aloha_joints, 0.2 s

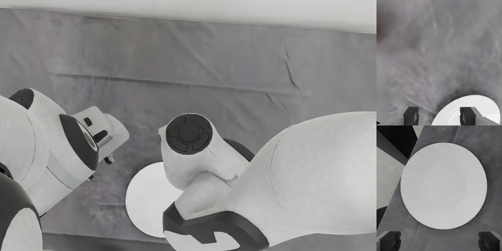R joints 30 6 13 -155 -5 161 -15, 293 35 109, 1 0 -100, 95 31 1, 78. L joints 11 2 -13 -162 -41 156 46, 337 229 92, -6 -28 -96, 58 -79 19, 41. Camera 60 38 951, 40 0 -92, -1 -100 0
[0.187, 0.038, -0.235, -2.825, -0.715, 2.719, 0.803, 0.53, 0.524, 0.112, 0.231, -2.699, -0.093, 2.814, -0.260, 1.00]

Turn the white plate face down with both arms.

[0.136, 0.094, -0.302, -2.776, -0.978, 2.683, 0.698, 0.44, 0.537, 0.195, 0.226, -2.719, -0.201, 2.965, -0.372, 1.00]
